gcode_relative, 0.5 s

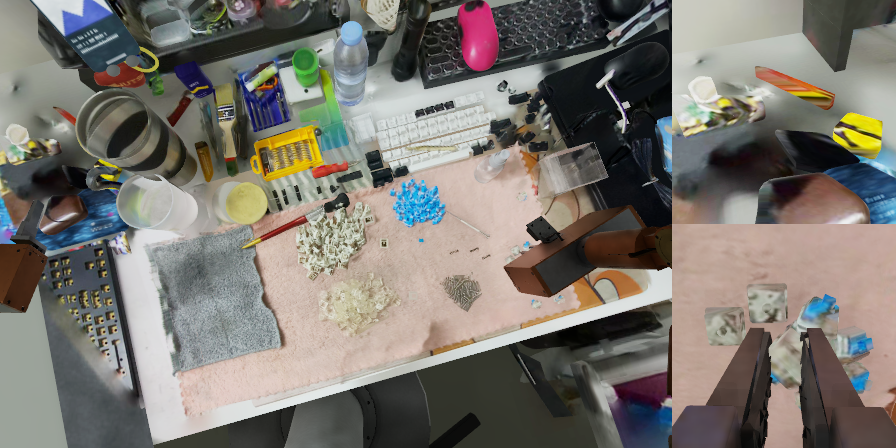R 369 -348 41, 5 3 -100, 53 -85 0, 7. L 421 465 129, 93 0 -36, -1 -100 -3, 84. Camera 322 -42 694, 14 2 -99, 1 -100 -2

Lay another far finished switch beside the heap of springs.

T1 G91 G1 X-85.1 Y20.0 Z-9.6 A0.4 B0.1 C22.5 S1.9
T2 G91 G1 X0.0 Y0.0 Z0.0 A0.0 B0.0 C0.0 S83.8
